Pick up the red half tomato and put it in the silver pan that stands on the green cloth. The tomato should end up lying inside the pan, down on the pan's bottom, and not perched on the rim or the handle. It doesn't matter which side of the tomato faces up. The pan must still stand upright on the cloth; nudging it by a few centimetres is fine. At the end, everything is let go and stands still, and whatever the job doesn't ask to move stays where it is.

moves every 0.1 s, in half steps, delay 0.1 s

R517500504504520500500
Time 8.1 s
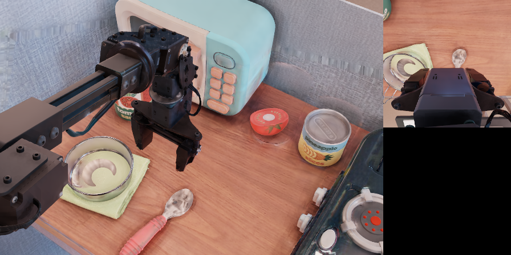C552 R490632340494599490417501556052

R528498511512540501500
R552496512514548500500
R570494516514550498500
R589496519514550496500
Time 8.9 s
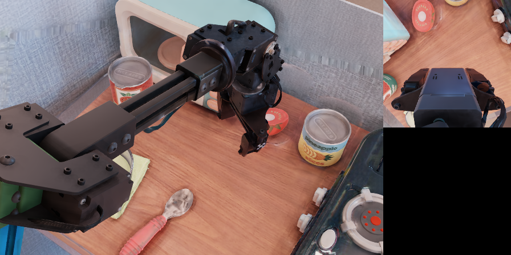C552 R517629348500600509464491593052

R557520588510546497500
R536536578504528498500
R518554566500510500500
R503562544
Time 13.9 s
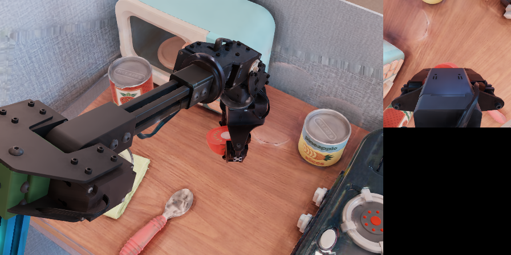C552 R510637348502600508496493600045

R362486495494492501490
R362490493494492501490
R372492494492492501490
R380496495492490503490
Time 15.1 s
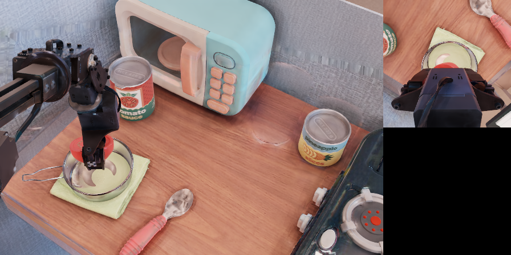C552 R468639346500600500493500600045

hold
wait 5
R500512498
R500526496
R498530496
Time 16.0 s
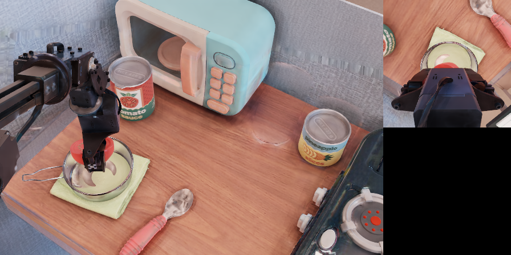C552 R468641346500600500493500600045

R498528498
R500522498
R500518498
R500516500
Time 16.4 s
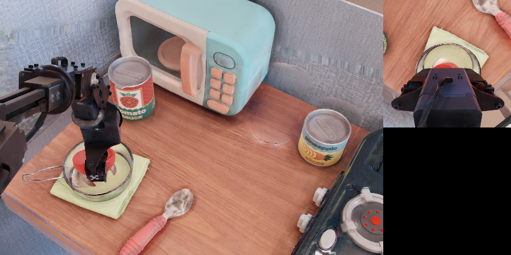C552 R467646345500600500493500600045

R500516498
R498516498
R500514500
R500508500
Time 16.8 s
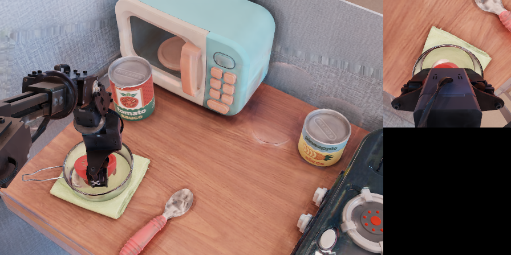C552 R467649345501600500493500600045

hold
hold
hold
R500500498500500500514
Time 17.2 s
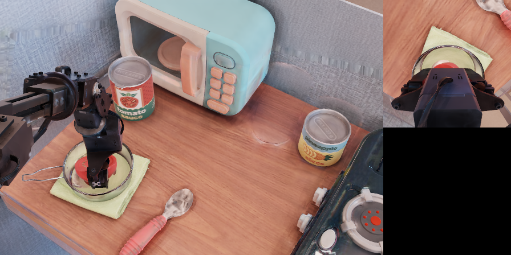C552 R467650345501600500493500600045

R500500498500500500508
R500500500500500500506
hold
hold
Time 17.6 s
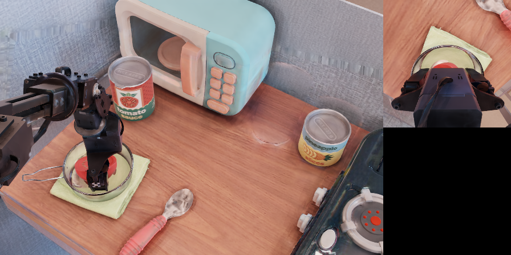C552 R467650345501600500493501600051

hold
R500478500
R500456500
R500430502
R500414502
R501424508
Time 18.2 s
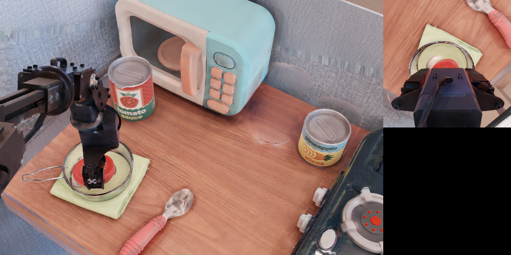C552 R467643343500600496493504600051

R501442508
R500468504
R500484504
R500490502
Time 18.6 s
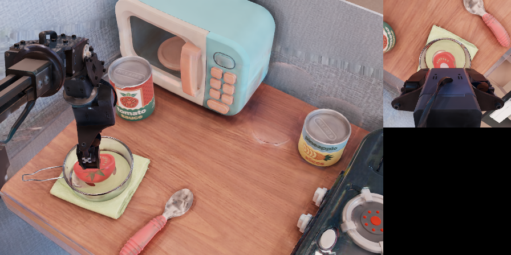C552 R467635344500600498493502600051

R500492502
R500492502
R500492502
R500494500
hold
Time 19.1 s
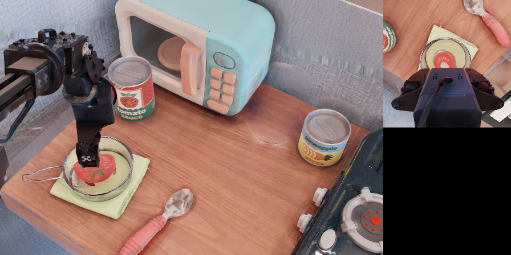C552 R467634344500600498493502600051

hold
hold
hold
hold
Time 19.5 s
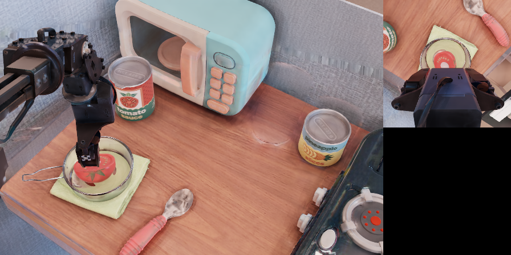C552 R467634344500600498493502600051

hold
hold
hold
hold
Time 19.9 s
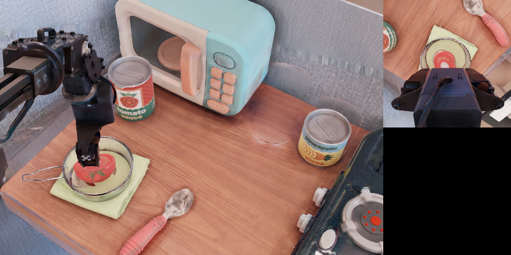C552 R467634344500600498493502600051

hold
hold
hold
hold
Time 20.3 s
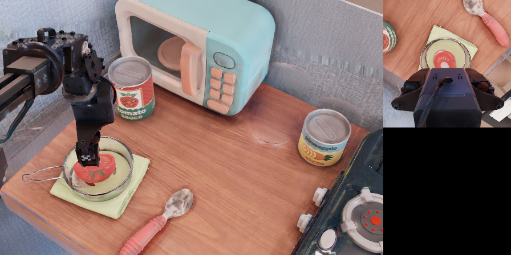C552 R467634344500600498493502600051

done
